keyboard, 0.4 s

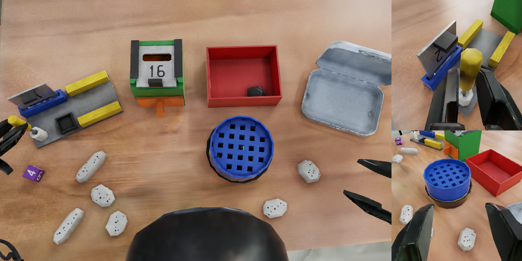R 250 515 56, -81 35 48, 52 4 85, 49. L -327 592 163, 47 46 75, 85 1 -53, 16. Camera 689, 0 97 25, 100 0 0

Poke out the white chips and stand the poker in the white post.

L> f6 x16
